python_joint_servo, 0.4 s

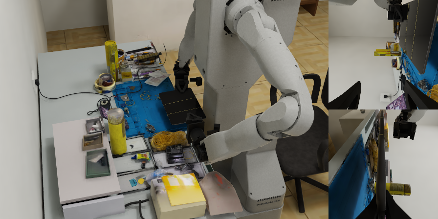R joints 34 -62 33 115 82 19 -38, 181 -118 71, 26 96 -6, 2 6 100, 8. L joints 29 83 -88 -114 -73 -25 -54, 235 197 151, 1 -100 -1, 0 1 -100, 54. Camera 680 1550 1299, -19 -77 -61, -97 24 0
right.servo_j([0.589, -1.088, 0.571, 1.999, 1.423, 0.332, -0.660])
right.gripper.move(0.008)
left.servo_j([0.504, 1.445, -1.541, -1.990, -1.268, -0.445, -0.940])
left.gripper.move(0.054)

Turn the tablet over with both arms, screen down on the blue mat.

right.servo_j([0.390, -1.125, 0.549, 2.071, 1.352, 0.618, -0.611])
right.gripper.move(0.000)
left.servo_j([0.503, 1.423, -1.540, -2.000, -1.257, -0.441, -0.921])
left.gripper.move(0.055)
